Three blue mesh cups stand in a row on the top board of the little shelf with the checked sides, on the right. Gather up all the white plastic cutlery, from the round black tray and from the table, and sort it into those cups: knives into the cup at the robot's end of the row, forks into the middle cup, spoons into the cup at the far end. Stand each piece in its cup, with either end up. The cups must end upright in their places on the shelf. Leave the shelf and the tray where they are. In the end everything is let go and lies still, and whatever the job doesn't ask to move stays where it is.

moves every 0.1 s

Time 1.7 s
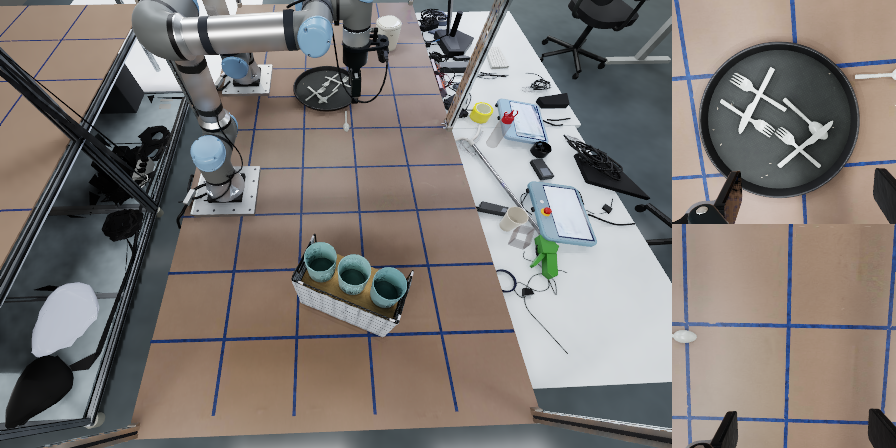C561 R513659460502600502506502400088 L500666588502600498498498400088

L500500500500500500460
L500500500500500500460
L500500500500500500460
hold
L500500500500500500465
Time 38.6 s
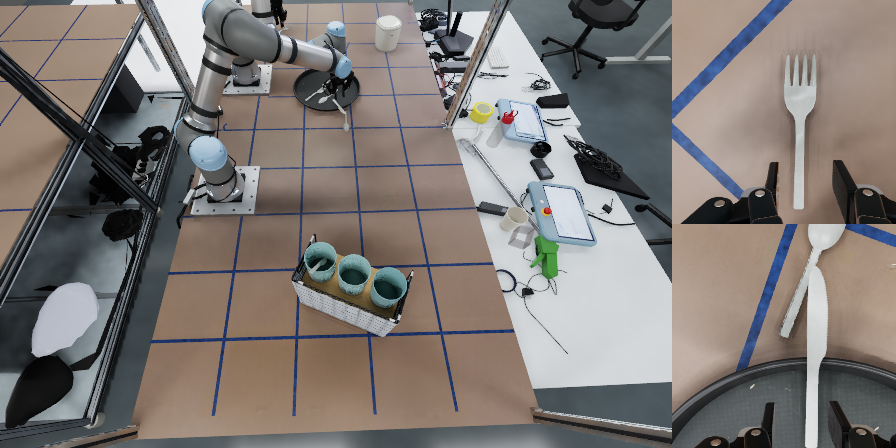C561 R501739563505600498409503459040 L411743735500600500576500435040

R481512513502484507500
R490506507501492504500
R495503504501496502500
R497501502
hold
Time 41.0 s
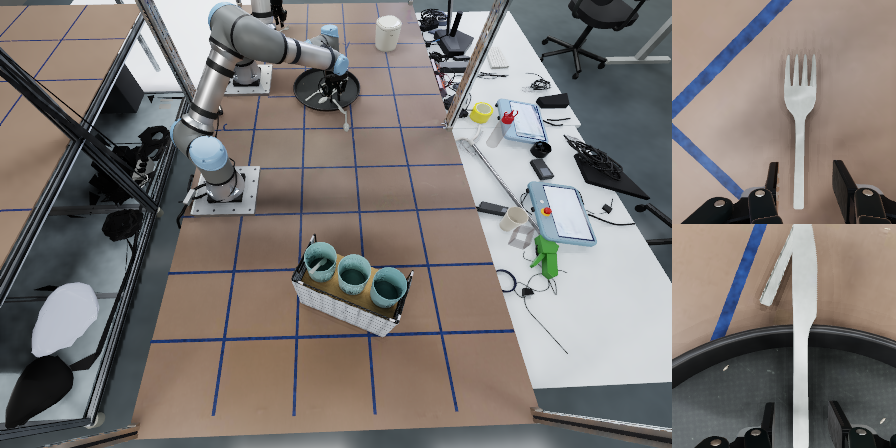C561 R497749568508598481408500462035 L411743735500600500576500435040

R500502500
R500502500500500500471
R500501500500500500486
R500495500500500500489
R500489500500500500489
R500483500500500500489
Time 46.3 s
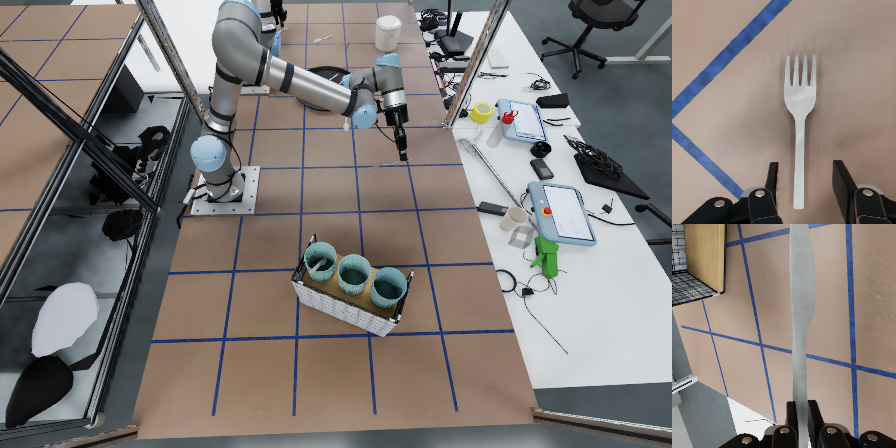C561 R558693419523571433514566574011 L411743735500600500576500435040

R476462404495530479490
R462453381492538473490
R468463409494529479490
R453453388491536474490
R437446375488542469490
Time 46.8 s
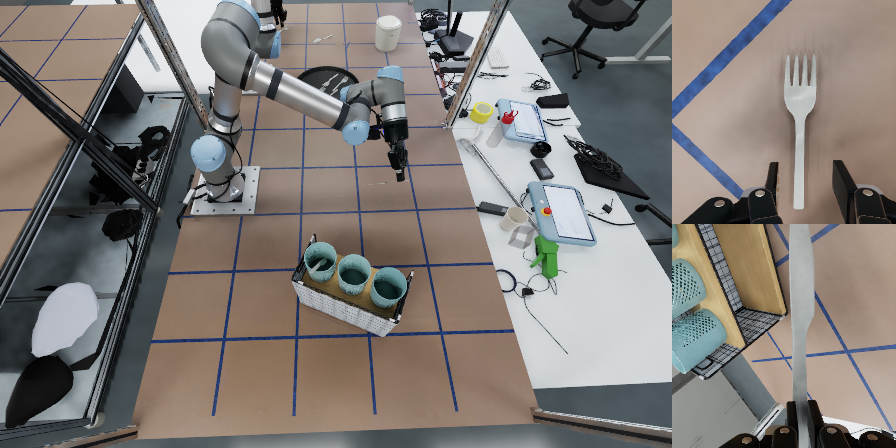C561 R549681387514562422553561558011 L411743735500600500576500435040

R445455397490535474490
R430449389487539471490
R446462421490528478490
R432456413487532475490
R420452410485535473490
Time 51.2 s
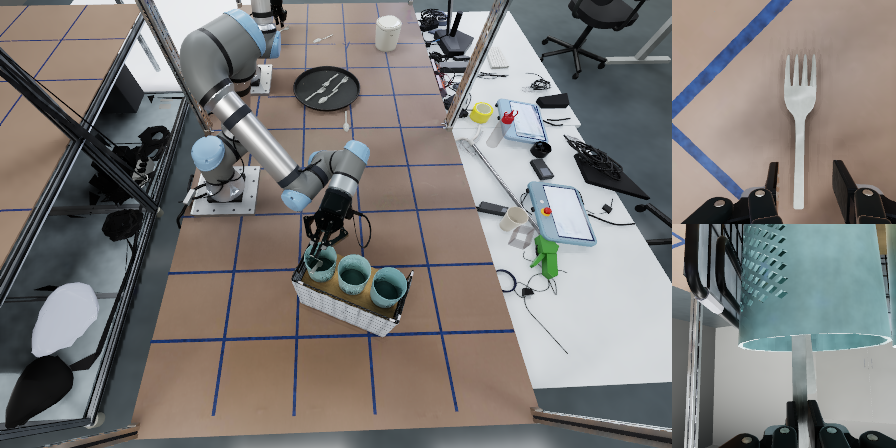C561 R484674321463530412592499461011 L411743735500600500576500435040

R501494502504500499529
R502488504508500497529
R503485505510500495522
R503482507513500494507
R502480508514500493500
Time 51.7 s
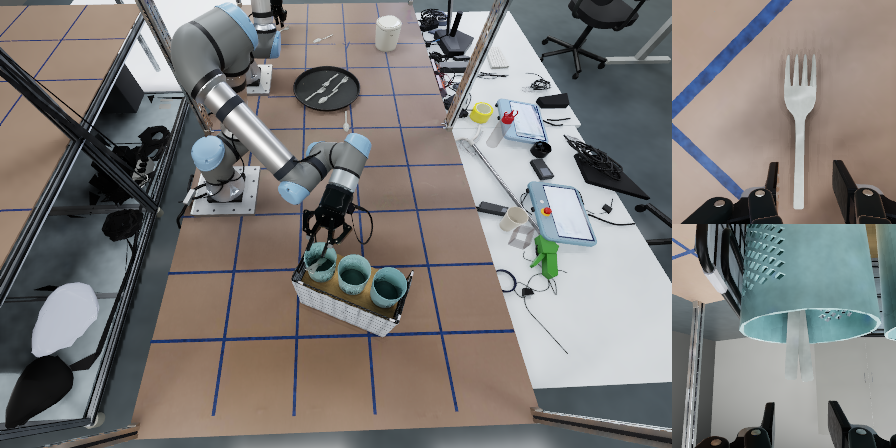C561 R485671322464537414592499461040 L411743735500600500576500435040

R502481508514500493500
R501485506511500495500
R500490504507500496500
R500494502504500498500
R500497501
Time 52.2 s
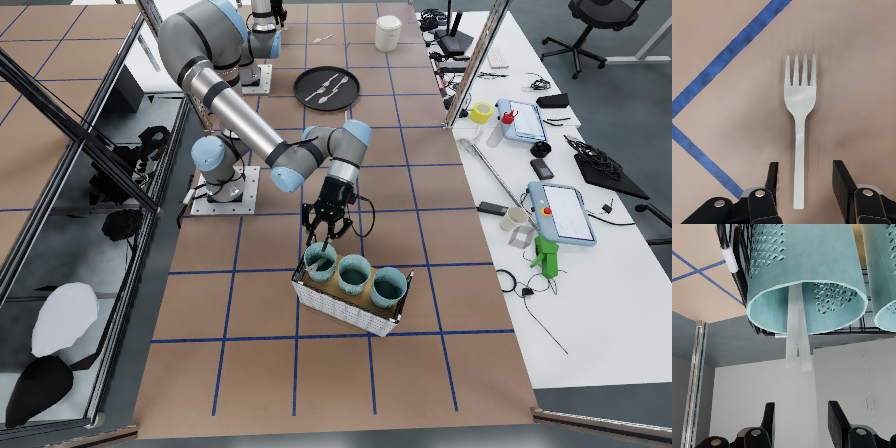C561 R485667324466548419592499461040 L411743735500600500576500435040

hold
hold
hold
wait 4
R504501501500500499500
R514504507501498497500
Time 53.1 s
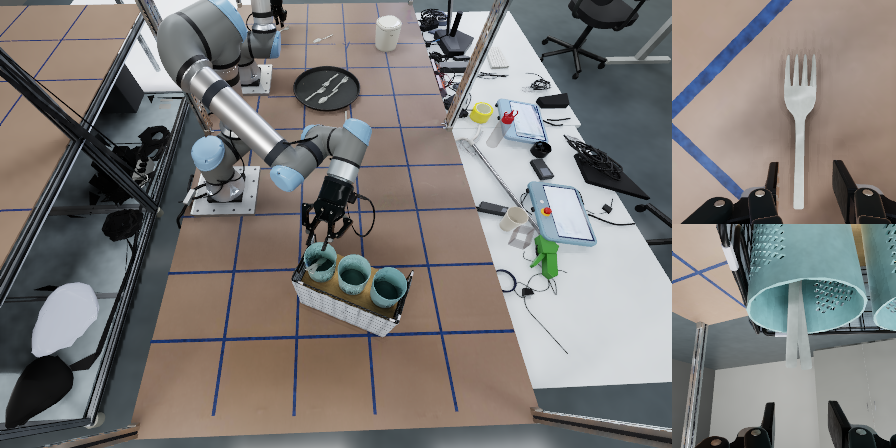C561 R485667324467548419592498461040 L411743735500600500576500435040

R532509515502497494500
R554517528503494490500
R576525543505492486500
R597533562507491481500
R614540582509490478500
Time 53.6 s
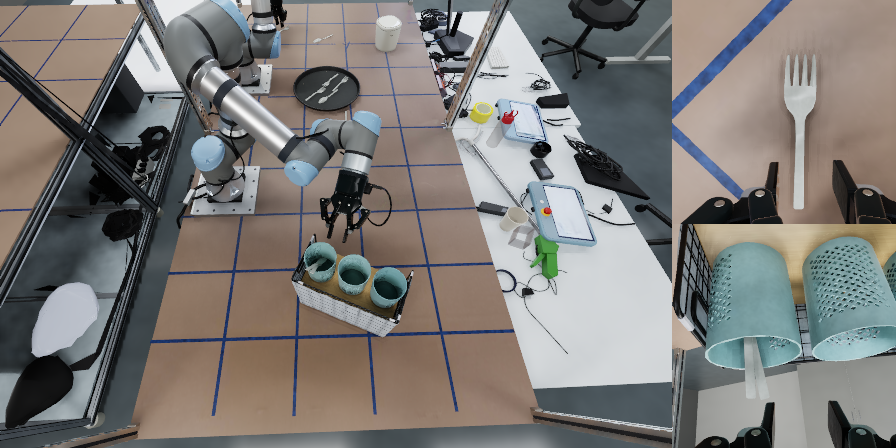C561 R502672333478555419593489466040 L411743735500600500576500435040

R592533570508492482500
R600538589510492481500
R572529569508494486500
R586536594511493484500
R565528575509495488500
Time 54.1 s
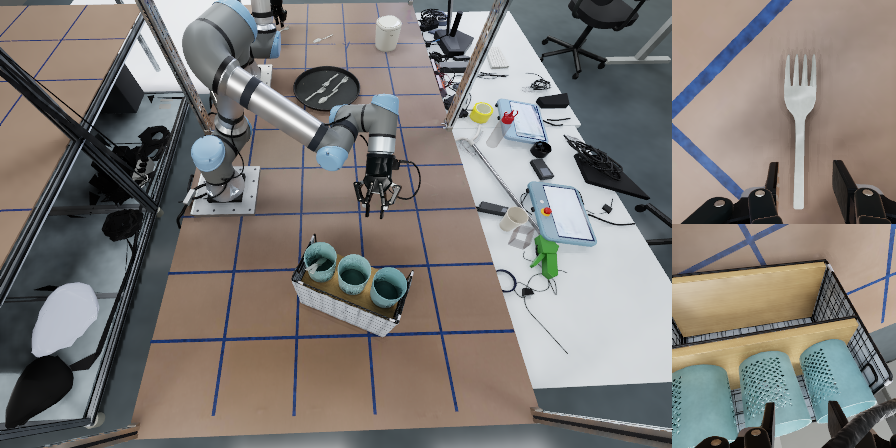C561 R529681357495565424592474472040 L411743735500600500576500435040

R580537606513494485500
R560530585511495488500
R573539621515495485500
R555531597512496489500
R564541635517496487500
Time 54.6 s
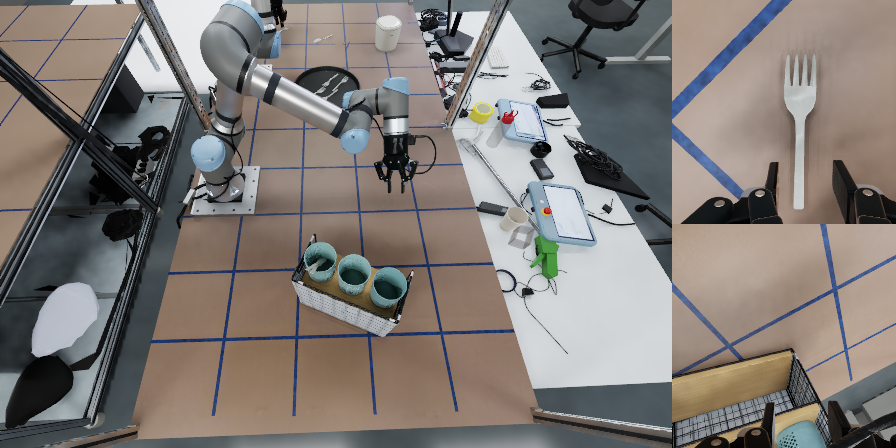C561 R549691387509574433589464473040 L411743735500600500576500435040

R547532608513497491500
R551542648518497489500
R537533617514498492500
R536543658519498492500
R525534624515499494500
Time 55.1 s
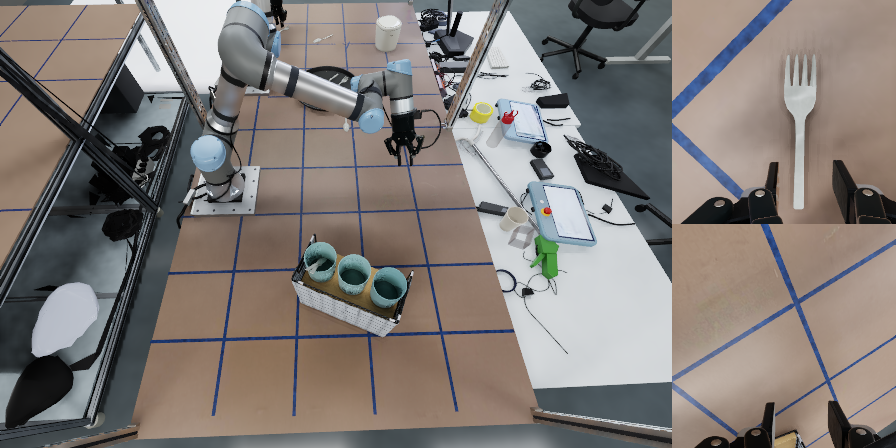C561 R563701425519582446586460469040 L411743735500600500576500435040

R520543665520499494500
R512534629515499496500
R502542668519500497500
R498533630515500498500
R496525598511500499500
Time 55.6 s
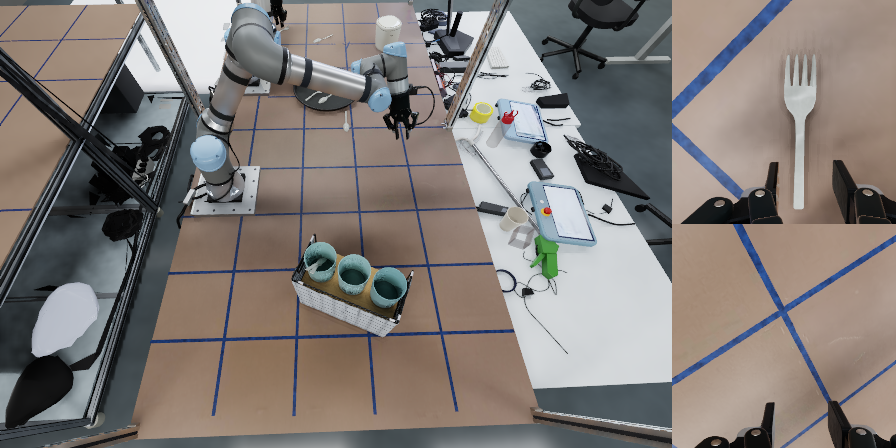C561 R566712468523589462584462462040 L411743735500600500576500435040

R484532629514501500500
R485525601511501501500
R469536648516502502500
R473529618512502502500
R454537652515503504500
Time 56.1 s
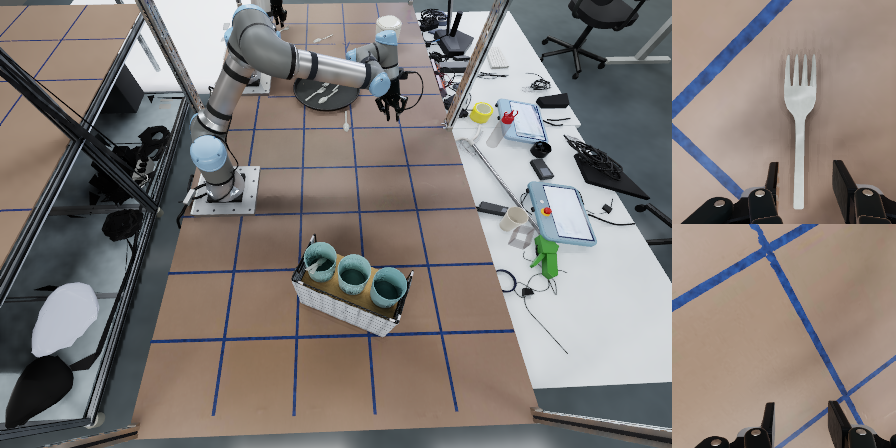C561 R560720504522594474584468456040 L411743735500600500576500435040

R461529617512502504500
R441535645514503506500
R452527610511502505500
R433532633512503507500
R446525600509503506500
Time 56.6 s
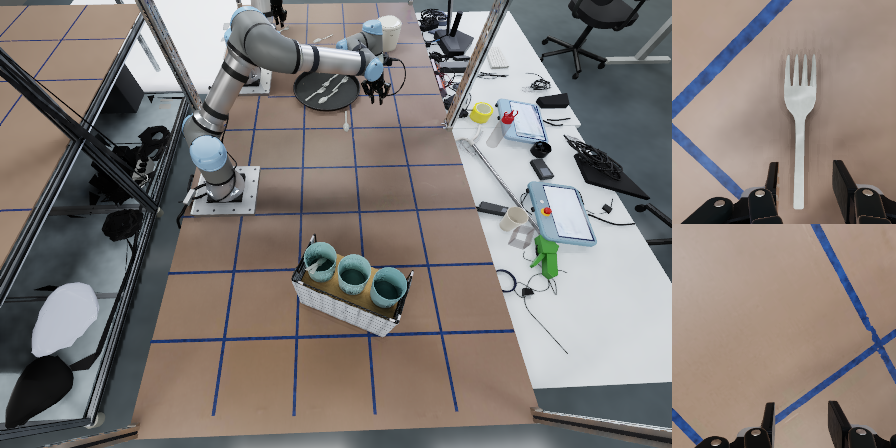C561 R545728542517598486584478450040 L411743735500600500576500435040

R427530618510504508500
R442523589507503506500
R426527603508503508500
R414528608508504509500
R428523586506503508500
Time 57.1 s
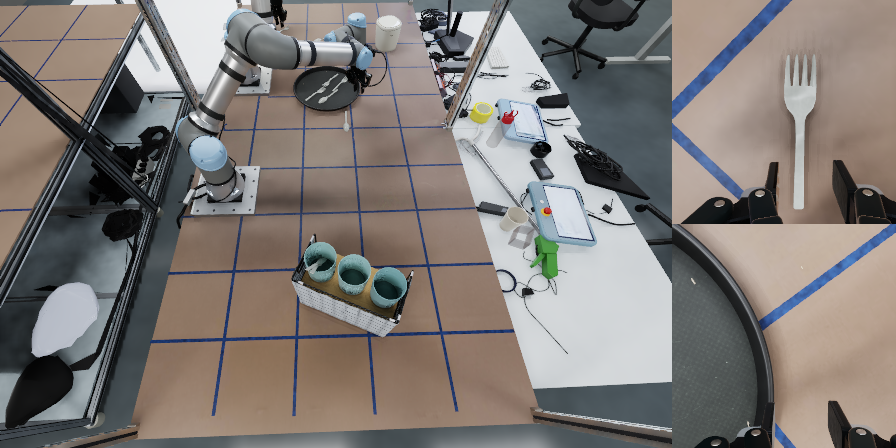C561 R525735572510599495583489445040 L411743735500600500576500435040

R422523586506503508500
R425522577505503508500
R429520568504503508500
R442517554503502506500
R459512536501501505500
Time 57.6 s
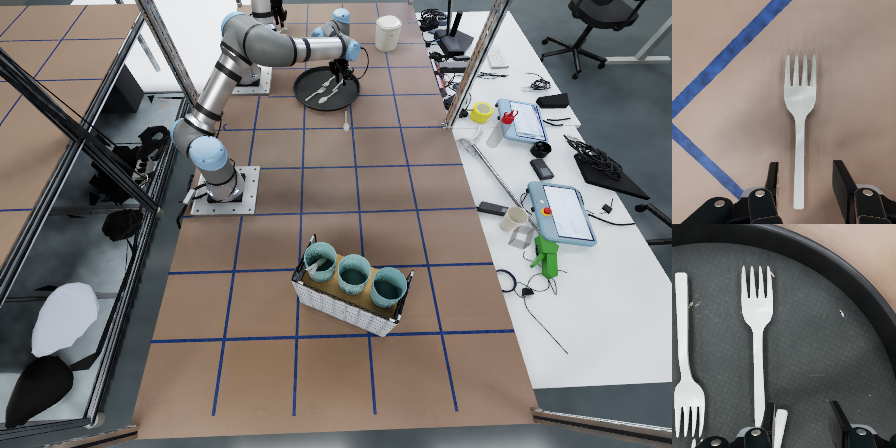C561 R504741594502600500582498442040 L411743735500600500576500435040

R475508521500501503500
R486506511
R492504505
R495504502
R497503501
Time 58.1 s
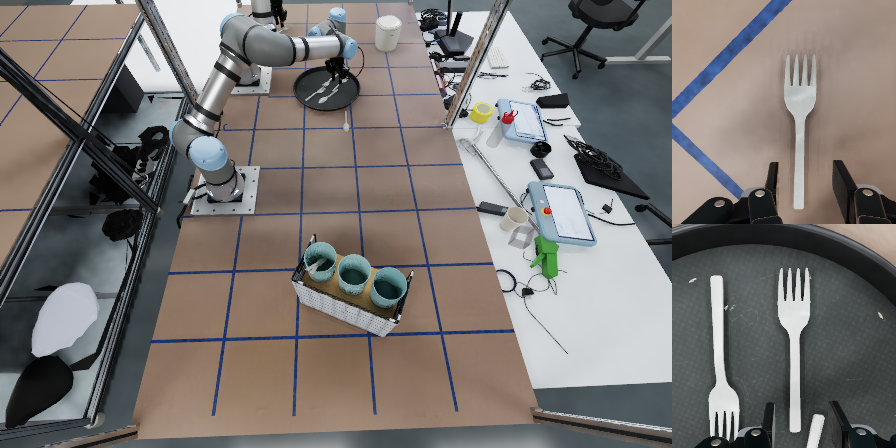C561 R499742598500600500581500442040 L411743735500600500576500435040

R497503501
R498502500
hold
hold
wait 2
R500506499
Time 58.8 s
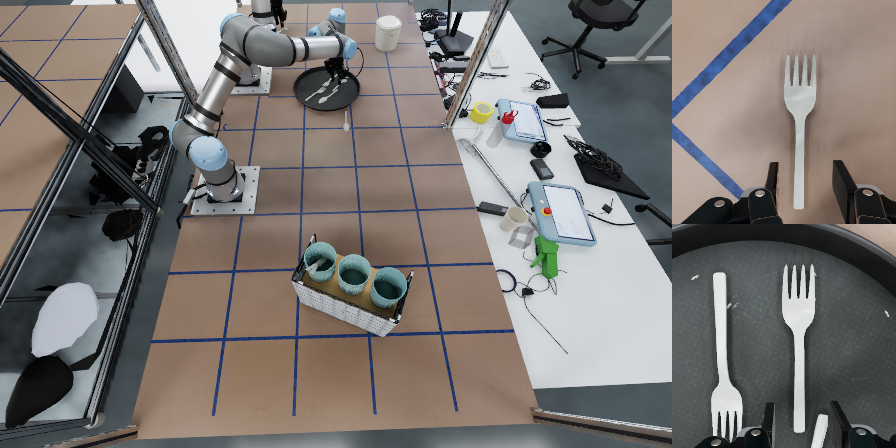C561 R499743598500600499581500442040 L411743735500600500576500435040

R500512500
R501516500
R500519500
R500516500
R500514500
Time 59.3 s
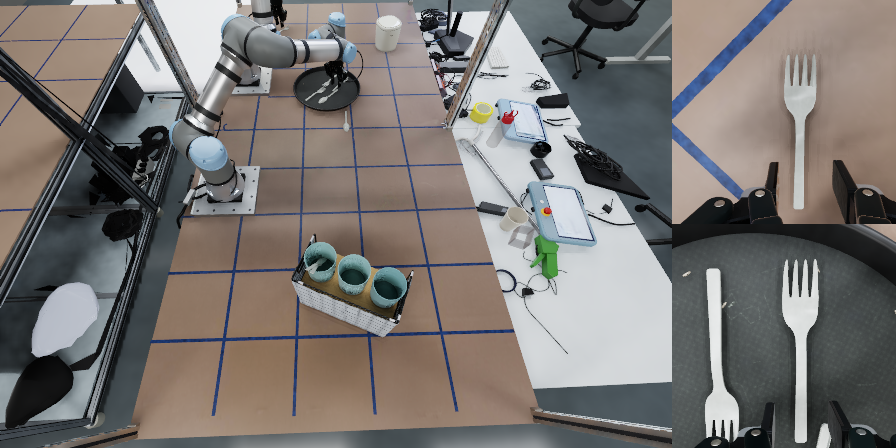C561 R498747598500600499581500442040 L411743735500600500576500435040

R500512500
R501510500
R501508500
R501505500501500500460
R501503500501500500460
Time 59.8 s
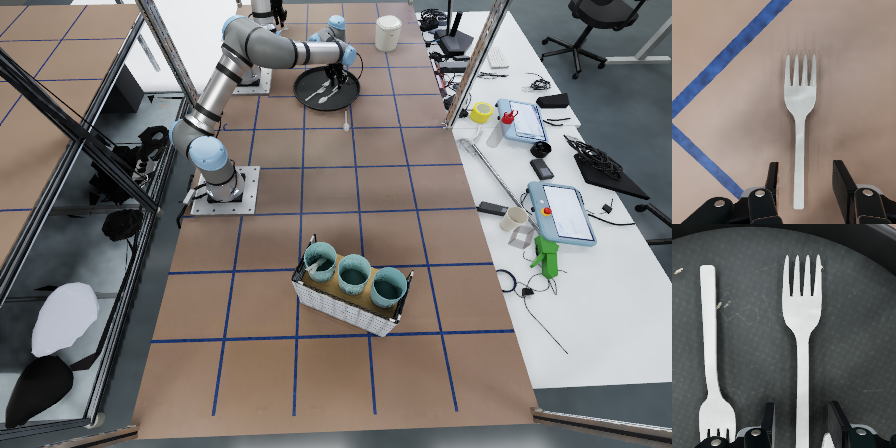C561 R498750598500600500581500442040 L411743735500600500576500435040

R501501500500500500460
hold
R502500500500500500471
R502499500500500500486
R501493500500500500493
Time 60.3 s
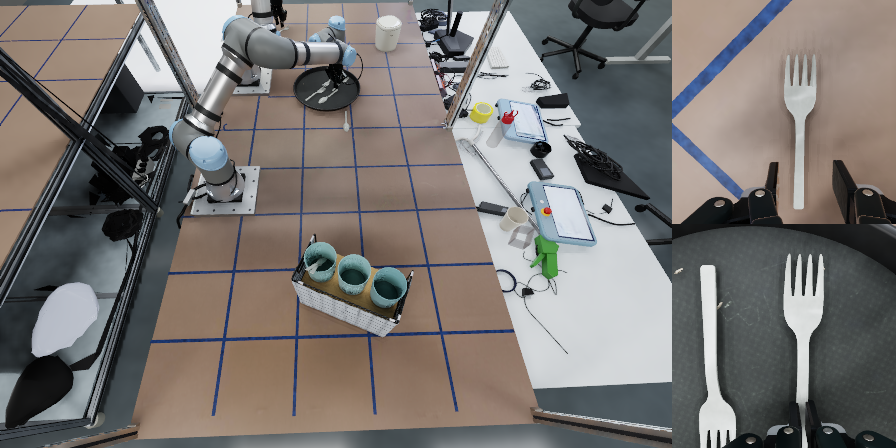C561 R498750598500600500581500442007 L411743735500600500576500435040

R501488499500500500493
R500482500500500500493
R500477500
R500472501
R500474501
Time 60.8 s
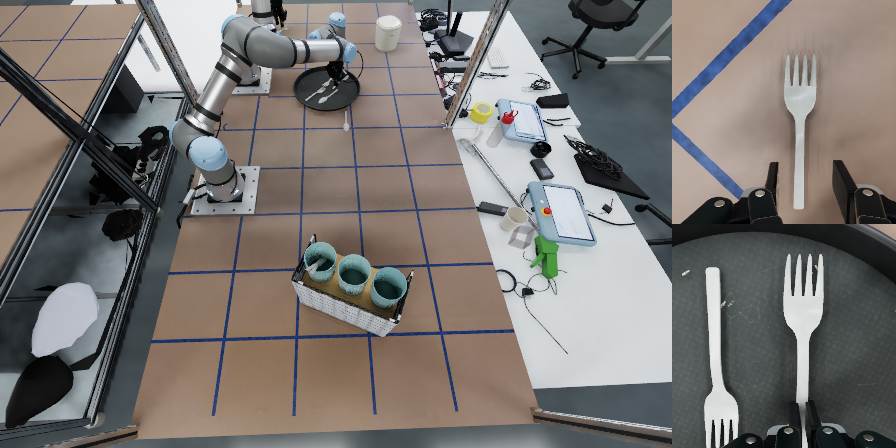C561 R498746597499600499581500442007 L411743735500600500576500435040

R500479501
R500485501
R500490501
R500493500
R500495500
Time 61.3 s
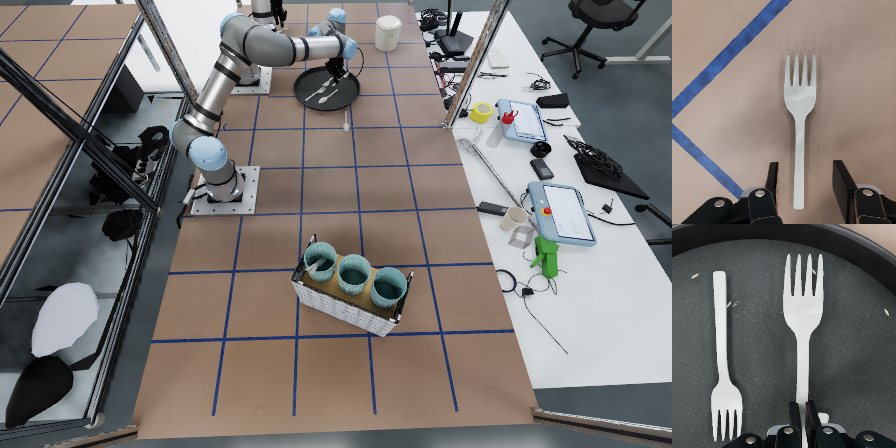C561 R499742598499600500581500442007 L411743735500600500576500435040

R500496500
R500498500
hold
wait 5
R504500498
R515498489499499498493
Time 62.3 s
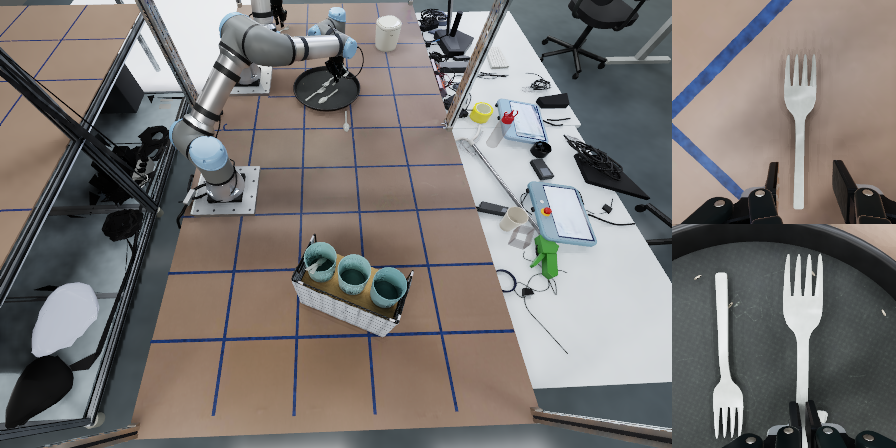C561 R499741597500600500581500442007 L411743735500600500576500435040

R532494475498498496493
R553489456497497494493
R574483434496496492493
R593477411494495490493
R577480424494496492493
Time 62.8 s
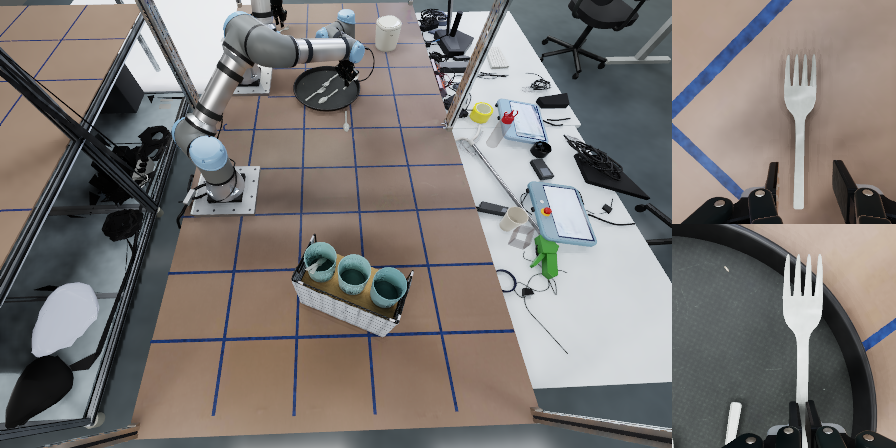C561 R516738583506600497583493445007 L411743735500600500576500435040

R588476406492496491493
R596471384490495490493
R578476403491496492493
R588470377488496491493
R564477406491497494493
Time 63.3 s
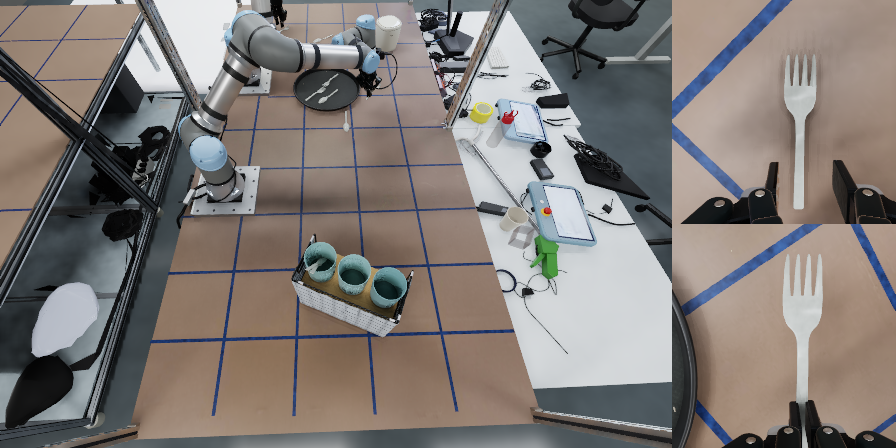C561 R542731554516598488584480450007 L411743735500600500576500435040

R574470375487496493493
R555476403490497495493
R565467367486496495493
R549474395489497496493
R556464357484497497493
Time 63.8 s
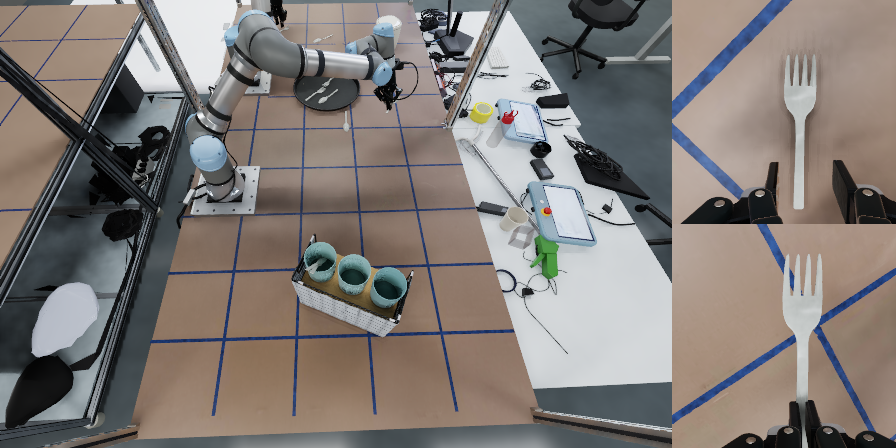C561 R561723520522595477584470456007 L411743735500600500576500435040

R541472387488498498493
R544462348483498498493
R532470381487498499493
R531460342482498500493
R521468377485499501493
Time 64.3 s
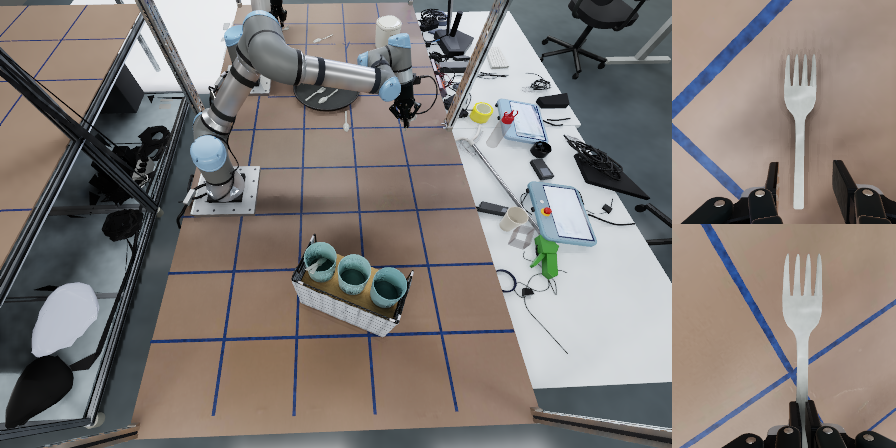C561 R574713481525590464585462463007 L411743735500600500576500435040

R516457339481499503493
R509466375485500503493
R501456339480501505493
R497466375485501505493
R486455341481502508493
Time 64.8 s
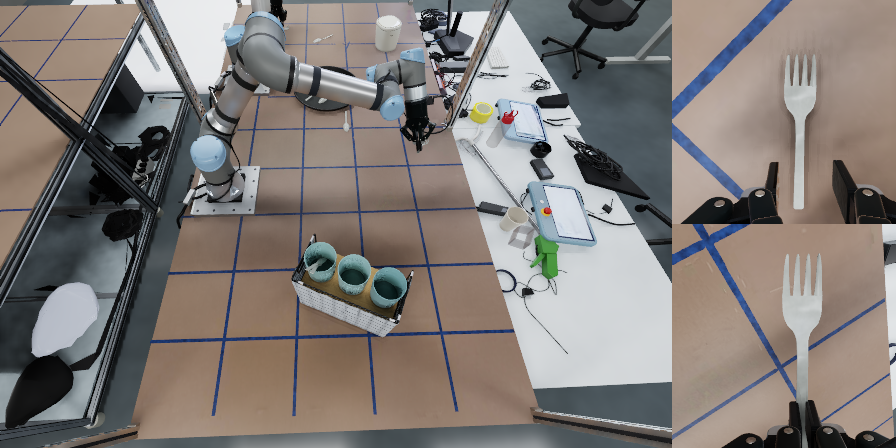C561 R578702438522583448586459470007 L411743735500600500576500435040

R486465378485501507493
R471454347481502510493
R475464383486502508493
R458455355483504512493
R465465390487503510493
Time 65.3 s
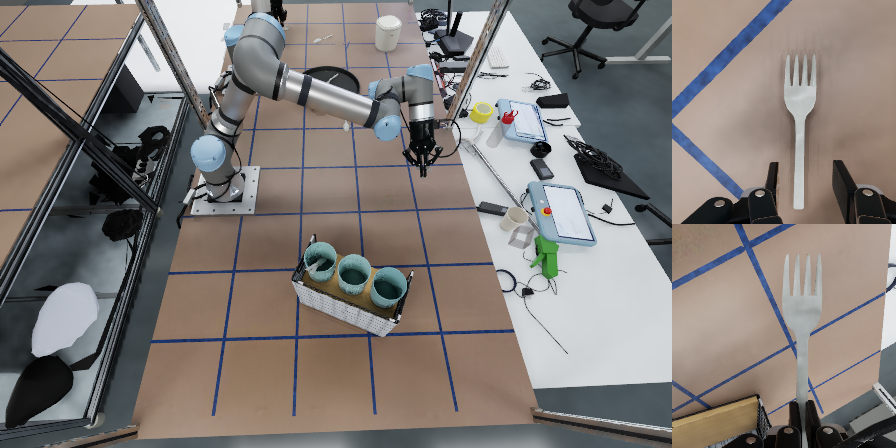C561 R572690397514574434589462476007 L411743735500600500576500435040

R447455365484505514493
R457465398488504511493
R438456377485506515493
R450466407489505512493
R432458390487506516493
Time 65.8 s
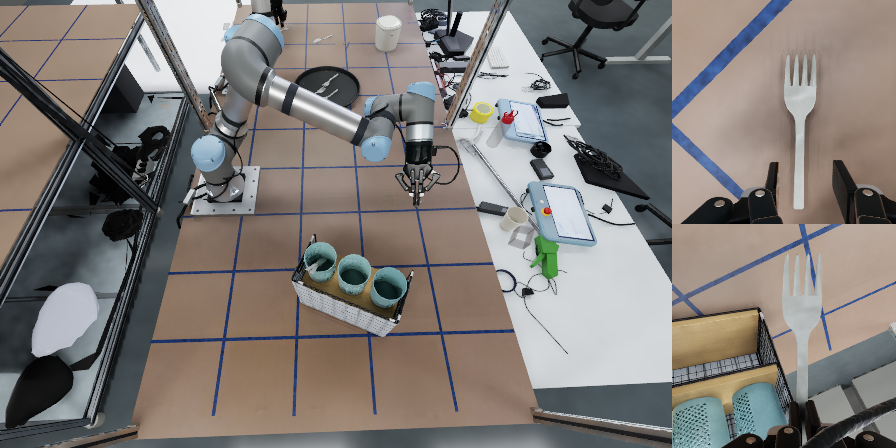C561 R557679363501564424592470476007 L411743735500600500576500435040

R446468418491505513493
R429461404490507516493
R416456398489508519493
R430464418492507516493
R420461417492508517493
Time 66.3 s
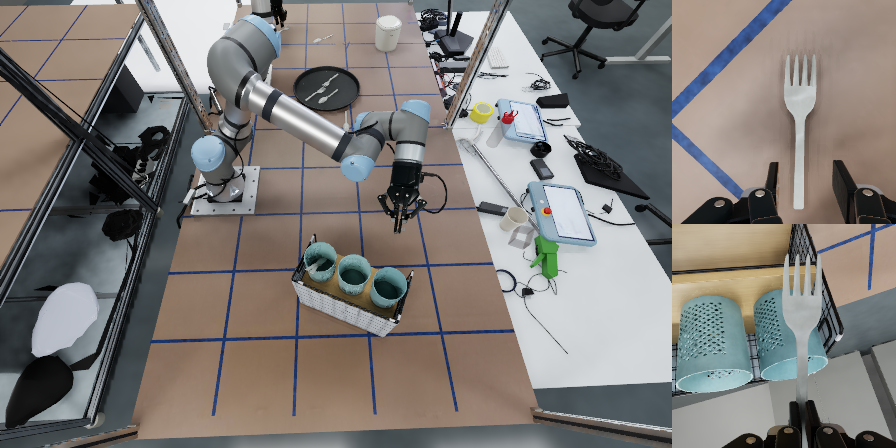C561 R537667334486555417595483473007 L411743735500600500576500435040

R417461422493509518493
R414461426493510518493
R417463434494509518493
R428469447495508515493
R446477462497506511493
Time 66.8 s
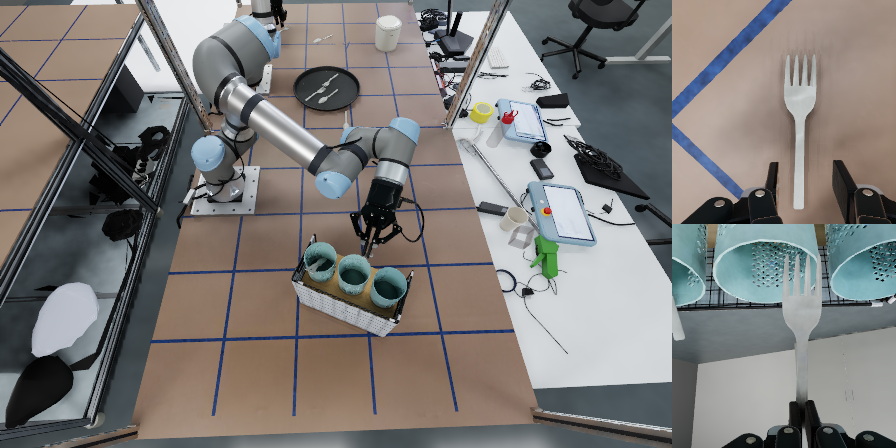C561 R514657313470545416594497465007 L411743735500600500576500435040

R465485476498504507493
R480491487499503504493
R489495493
R495497497
R497498498
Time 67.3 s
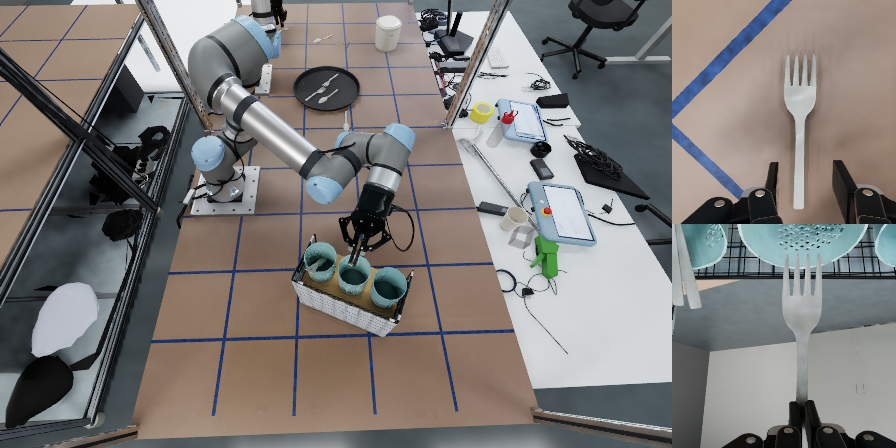C561 R508654308465542416593501462007 L411743735500600500576500435040

R498499499
hold
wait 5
R503509501499500501493
R507530502496499502493
R510557506493499503493
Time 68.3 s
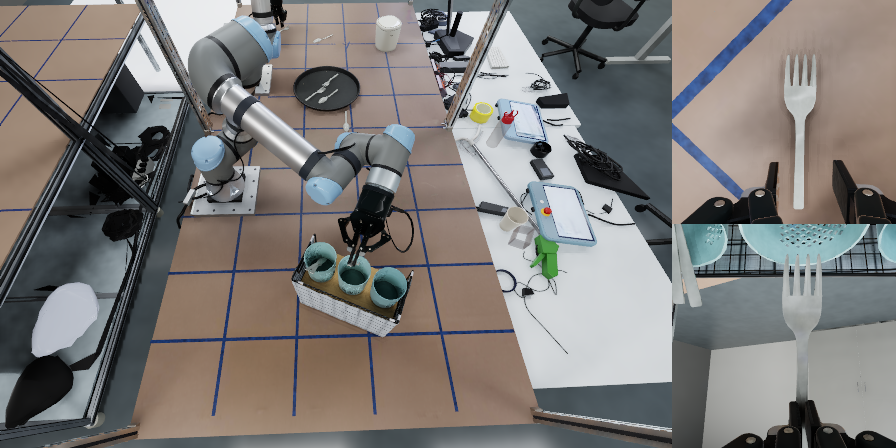C561 R507655308465541416592501462007 L411743735500600500576500435040

R511583512490499505493
R507592518489500506493
R503582519490500505493
R500560515493500504493
R499538511496500502493
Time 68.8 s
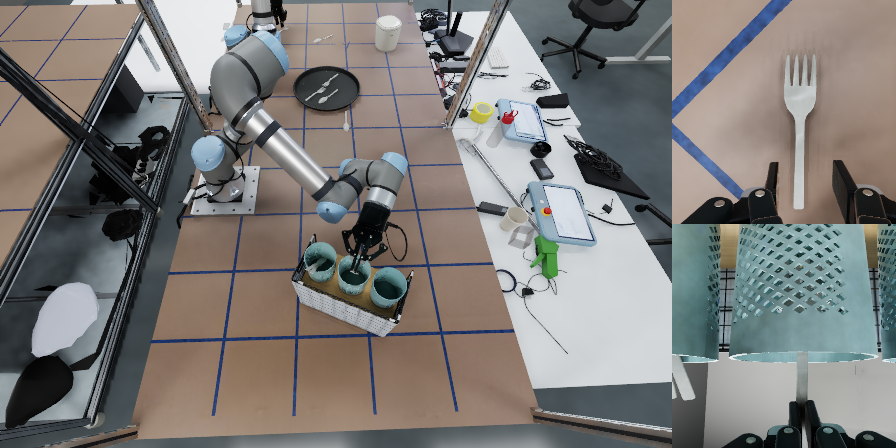C561 R509677312463531412592501462007 L411743735500600500576500435040

R499522506
R500512504
R500507502
R501505502
R501504501
